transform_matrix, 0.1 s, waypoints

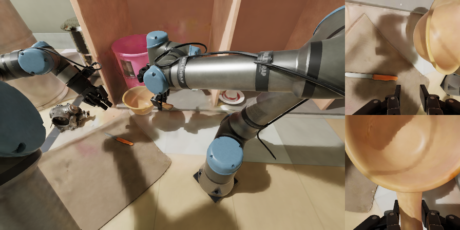R 359 -288 181, 3 2 -100, 44 -90 0, 35. L 493 -73 205, -40 -41 -82, -57 -59 58, 34. Camera -128 -12 692, 57 -39 -72, -59 -81 -3
right matrix: 0.896 0.442 0.031 0.359 0.442 -0.897 0.021 -0.288 0.037 -0.005 -0.999 0.181; gripper: 0.035
left matrix: 0.720 -0.565 -0.402 0.493 -0.694 -0.590 -0.413 -0.073 -0.004 0.576 -0.817 0.205; gripper: 0.034

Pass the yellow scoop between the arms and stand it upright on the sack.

right matrix: 0.692 0.722 -0.001 0.329 0.722 -0.692 -0.005 -0.245 -0.004 0.003 -1.000 0.153; gripper: 0.000
left matrix: 0.721 -0.563 -0.404 0.494 -0.693 -0.588 -0.417 -0.073 -0.003 0.581 -0.814 0.205
